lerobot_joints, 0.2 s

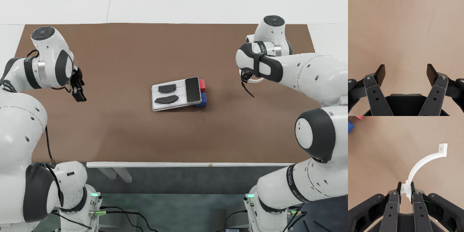R joints 11 -4 -5 -132 1 129 -46, 497 -339 111, 0 3 -100, 80 -60 -2, 18. L joints 16 -31 -22 -146 -13 117 -99, 389 371 174, 0 -1 -100, 97 24 0, 76. Camera -154 -19 1092, 43 1 -90, 0 -100 -1
{"right_j1.pos": 11.2, "right_j2.pos": -3.6, "right_j3.pos": -4.8, "right_j4.pos": -131.9, "right_j5.pos": 1.0, "right_j6.pos": 128.6, "right_j7.pos": -45.9, "right_grip.pos": 21, "left_j1.pos": 15.5, "left_j2.pos": -31.5, "left_j3.pos": -22.2, "left_j4.pos": -145.5, "left_j5.pos": -13.1, "left_j6.pos": 116.6, "left_j7.pos": -98.7, "left_grip.pos": 87}

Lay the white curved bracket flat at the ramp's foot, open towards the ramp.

{"right_j1.pos": 15.1, "right_j2.pos": -5.5, "right_j3.pos": 1.3, "right_j4.pos": -131.0, "right_j5.pos": -0.3, "right_j6.pos": 125.6, "right_j7.pos": -26.0, "right_grip.pos": 0, "left_j1.pos": 15.4, "left_j2.pos": -31.4, "left_j3.pos": -22.2, "left_j4.pos": -145.3, "left_j5.pos": -13.2, "left_j6.pos": 116.5, "left_j7.pos": -98.7, "left_grip.pos": 87}
